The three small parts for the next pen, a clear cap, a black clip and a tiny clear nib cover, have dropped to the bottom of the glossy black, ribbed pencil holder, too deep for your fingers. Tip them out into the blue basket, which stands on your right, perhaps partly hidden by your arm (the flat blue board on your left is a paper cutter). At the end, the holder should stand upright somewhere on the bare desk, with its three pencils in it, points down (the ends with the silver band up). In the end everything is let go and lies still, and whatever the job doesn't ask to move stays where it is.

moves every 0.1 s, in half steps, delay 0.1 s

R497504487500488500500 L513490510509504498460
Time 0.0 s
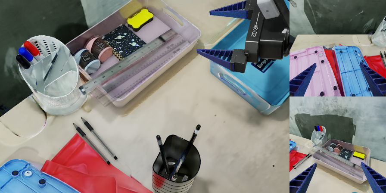C562 R533631358409525532533502594104e653581313 L439632262442558557570501571104e519628190

R496506472499478498500 L523480520518508494460
R499516466499470496500 L530474525524508492472e496494462
R498516458499464496500 L533470530528510491491e495492451
R498520458499464493500 L539476531526514488500
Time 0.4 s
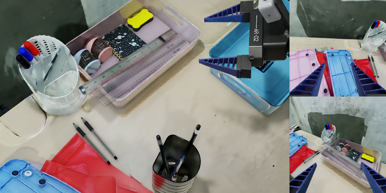C562 R531632351404526511511501599104e650572323 L446626268450550570575484564061e520627186

R495518458501464494500 L535476526526512485500
R495516458502464496500 L532476526526512485500e492490463
R497518460502464496500 L532480526523512484500e484488457
R495518458502464496500 L534486527521514481500
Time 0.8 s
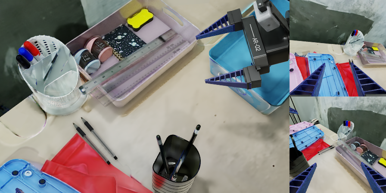C562 R530634342405529488487501599104e643564335 L453621274461541582577466553061e520626181

R497520460502464496500 L534486527521516478500
R497520460502462496500 L528486524520514480500
R495520461502462496500 L528486526520514480500e483492485
R493520462502464496500 L529488528518516478500e478490484
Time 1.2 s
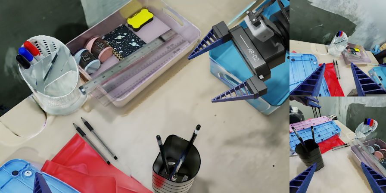C562 R530639331415532459457501590104e633564345 L461617281479530593575444535061e518625179

R492520461503464498500 L530494525514516476500
R492520461503464498500 L531490527514516476500
R492522461502464499500 L531490527514518476500
R492522461503464500500 L524494522511516481500
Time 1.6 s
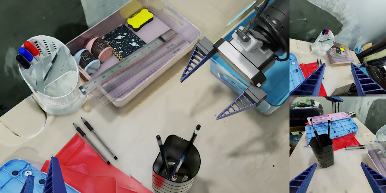C562 R529643322430534437434501575104e625569349 L468615286496521598567428518061e514624178

R492522463504466499500 L516498518506510485500e483496501
R494512479502480499500 L511498511504506492500e487494493
R495510484502484499500 L504500505
R497516480502480499500
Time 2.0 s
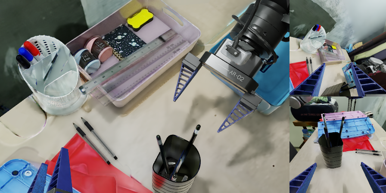C562 R528646316442536427422500562104e618575351 L470614288502518598563424513061e512624179

R495512481502482499500
R497510487502488499500
R498506491500492500500
R498506491500492500500
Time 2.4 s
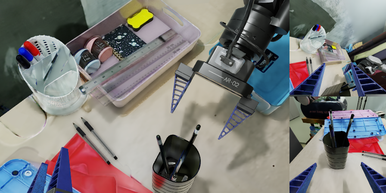C562 R528648312451536421415500552104e612579352 L470614289502518598563424513061e512624179

R498508491502492499500
R498508491502492499500 Le494496489
R498506491502490499500 Le494496489
R498506491500490500500
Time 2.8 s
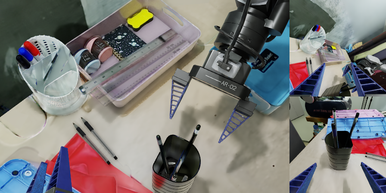C562 R528650310457537418411500546104e610581352 L470614289502518598564424512061e511623178

R496504495
R499504498
hold
hold
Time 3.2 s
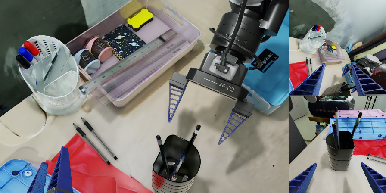C562 R527650309459537417410500545104e608582352 L470614289502518598563424513061e511623178

hold
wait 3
R488514481497500502500
R476528463492500503500
R484520472494500502500
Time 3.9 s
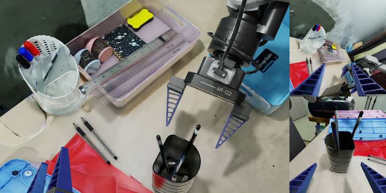C562 R525653305458534416410500544104e607585351 L470614289502518598563424513061e511623178

R487514477
R484514472
R486510465
R488508474
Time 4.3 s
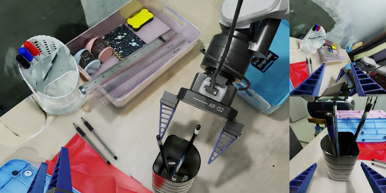C562 R522656300458534416410499545104e604589350 L470614289502518598563424513061e511623178

R491506479
R492504483
R493504485
R495502486
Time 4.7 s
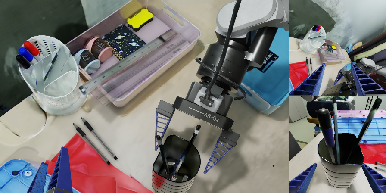C562 R520657297458534416410499545104e603591349 L470614289502518598563424513061e511623178

R496502488
R494502489
R493502488
R495502491
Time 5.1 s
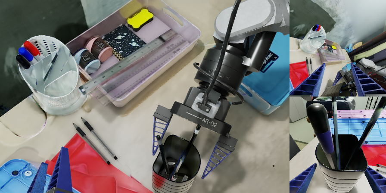C562 R519658294458534416410500545104e602592349 L470614289502518598563424513061e511623178

R499500496
hold
hold
hold
R498500494497502500460
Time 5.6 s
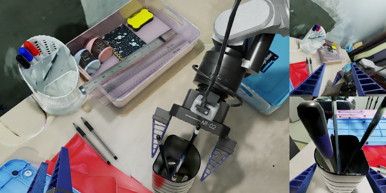C562 R519658294458534416410500544104e602592348 L470614289502518598563424513061e511623178

R495500491496502501460
R497498492496500501460
R500500500498500501460
R498500501500500500460
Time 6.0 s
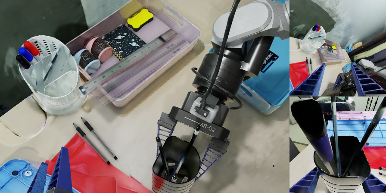C562 R518658292458532415411500545078e602593348 L470614289502518598563424513061e511623178

R498500501500500500460
R500480503504506502490
R501462504507510502490
R501462502512516503490
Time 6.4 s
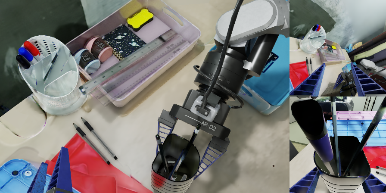C562 R518655294454534418412498548078e606589349 L470614289502518598563424513061e511623178

R500470503518524507490
R501472502518526504490
R498472501517526499490
R494472502515526496490
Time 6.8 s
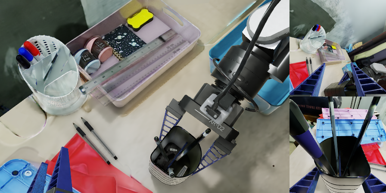C562 R517650296438544435424488564078e613577352 L470614289502518598563424513061e511623178

R492472503515528493490
R486472508513528490490
R486472508510526490490
R483474523509528485490e417402516
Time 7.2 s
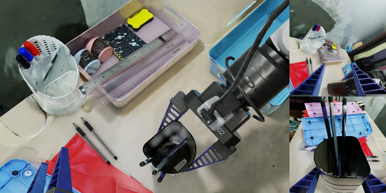C562 R514645298430552452438487577078e607561356 L470614289502518598563424513061e511623178

R483474533510534480490e429414507
R481474537508534478490e449432499
R482476529501530479490
R479476529497526482490
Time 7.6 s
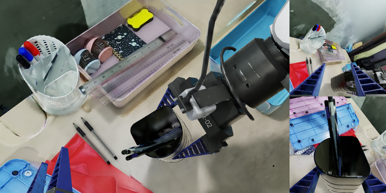C562 R510641304429563469454492589078e596549357 L470614289502518598563424513061e511623178

R479478532497526482490
R478480534494526482490
R479480532491524485490
R478480540489524486490
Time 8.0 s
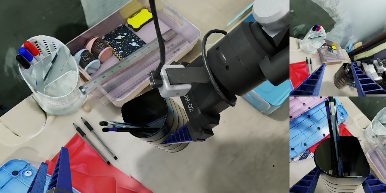C562 R507638311434572480473502596078e592541356 L470614289502518598563424513061e511623178

R481482540488524484490
R481482545486526485490 L513506523
R483484543485526487490 L527512548502502499500
R487488535488518491490 L538510562504504499500
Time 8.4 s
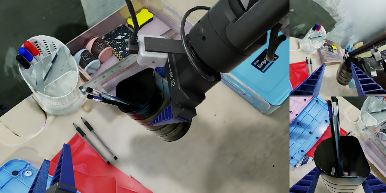C562 R504635319441579483495517598078e590536354 L473616293503518598563423512061e512624180

R488492524492512496490 L535512562
R492494519494510495490 L538512562503504498500e496504524
R495494514496506498490e512518506 L525506542e486498505
R496496508e516524508 L522510541
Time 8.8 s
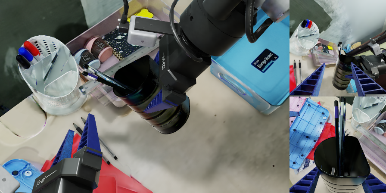C562 R503633323443580484502522598078e591536354 L480618304505516599562422509061e513626187

L523510556
L533510566504502499500
L520506543e481496512
Re509520505 L510508543e466490511
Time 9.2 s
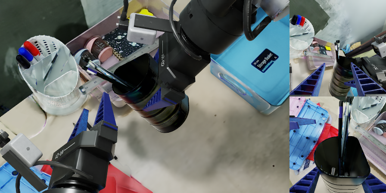C562 R503633323442580483503522597078e593538355 L484620314505514599562422508061e513626192

Re511524507 L508508552
L510506553
L506504541e473492524
L503504533e467488513
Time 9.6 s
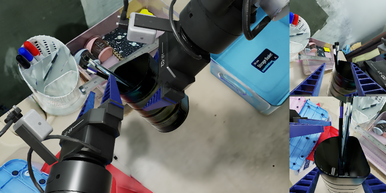C562 R503633323442580483503522597078e594540355 L485622325505514599561422508061e508625197

L504504528
Re508518504 L503502523
Re508518504 L502500519
L501500514e474490502
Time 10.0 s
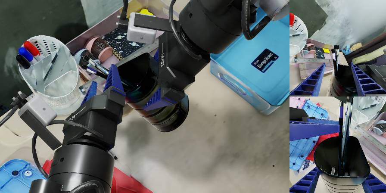C562 R503633323442580483503522597078e594542356 L486623329505515599562422508061e504624200

L501500514e470488500
L503502513
L503502513
L501500512
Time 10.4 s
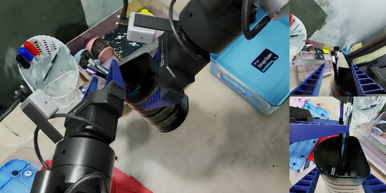C562 R503633323442580483503522597078e595542356 L486623332505515599562422508061e501622200

L501498507e487494503
L500498503e486494498
hold
hold
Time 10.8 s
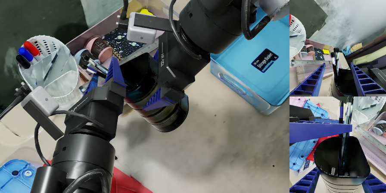C562 R503633323442580483503522597078e595542356 L486623333505514599562422508061e499622201

hold
hold
L499500508500502500460
L500502513500502500460
L501502514500500503460
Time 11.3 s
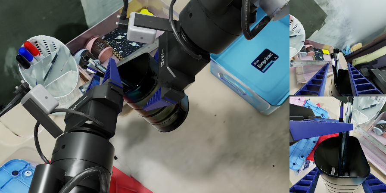C562 R503633323442580483503522597078e595542356 L486623334506514599562422508036e499621202

L503502513500500503474
L501500512500500500489e481490505
L500502513500502500495e478488504
L500502510
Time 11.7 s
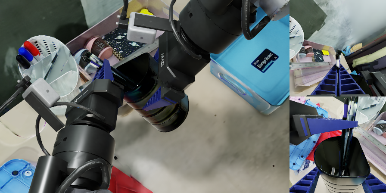C562 R503633323442580483503522597078e595542356 L486624336506515599562422508005e497620204

L499502506
hold
hold
hold
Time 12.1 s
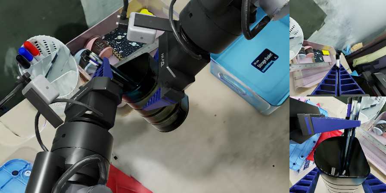C562 R503633323442580484503522597078e595542356 L486624337506515599563423507005e496619205

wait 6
R508500497 L498486501
R514500495 L496474501
R524502489 L490448503
R533502487 L485436504
R538502483502498499490 L482426503503498500496
